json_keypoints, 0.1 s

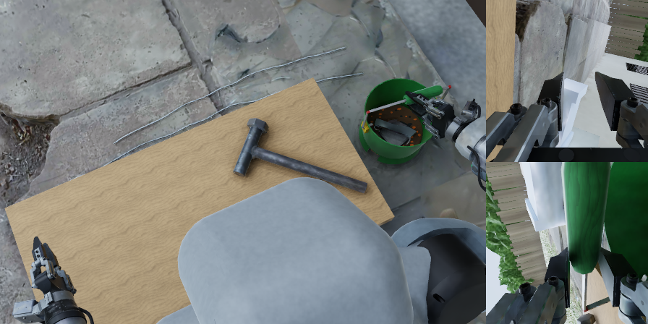R 395 -562 224, 92 25 -31, -32 1 -95, 25. L 380 295 359, 95 3 -32, 31 19 93, 28. Camera -29 67 1481, 33 -16 -93, -43 -90 0
{"right": {"points": [284.5, -591.4, 261.4, 402.1, -562.3, 245.9, 387.5, -561.6, 203.0]}, "left": {"points": [266.4, 291.7, 396.7, 387.5, 299.5, 381.1, 372.9, 290.4, 336.4]}}

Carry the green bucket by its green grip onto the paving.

{"right": {"points": [283.9, -589.7, 253.5, 397.2, -560.0, 225.6, 390.7, -559.8, 206.7]}, "left": {"points": [266.4, 291.7, 396.6, 387.8, 299.7, 382.1, 372.5, 290.2, 335.3]}}
